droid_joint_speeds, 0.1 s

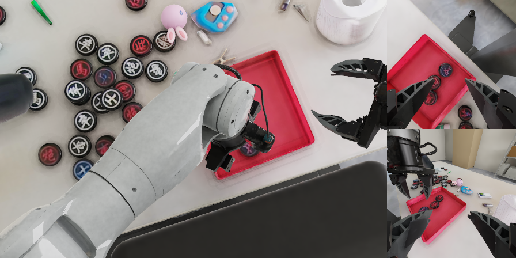R joints -120 -52 82 -69 19 -36 39, 218 -264 126, 57 67 -47, 76 -65 0, 78. L joints 73 -85 -22 -68 54 10 -68, 191 -97 76, -18 -18 -97, -71 71 0, 65. Camera 86 22 1075, 15 -5 -99, -30 -95 0

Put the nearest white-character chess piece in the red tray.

[0.00, 0.00, 0.00, 0.00, 0.00, 0.00, 0.00, 0.01, 0.29, 0.64, -0.36, -0.49, -0.29, -0.02, 0.25, 0.26]
